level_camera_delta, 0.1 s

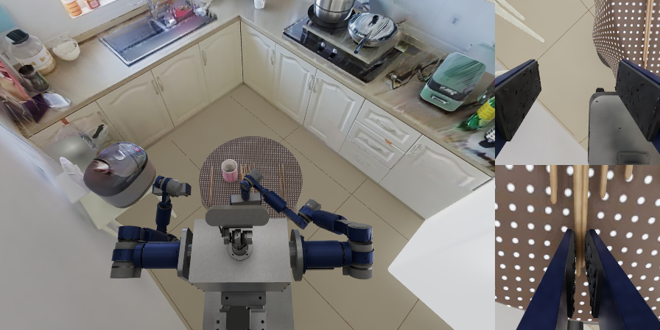R -39 1369 517, -1 100 0, 100 1 9, 7. L -371 1230 553, 0 97 26, 100 0 1, 60. Camera 1381, -2 86 50, 100 2 0

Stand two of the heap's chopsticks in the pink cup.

R501486500500500499493 L502502499500501500501
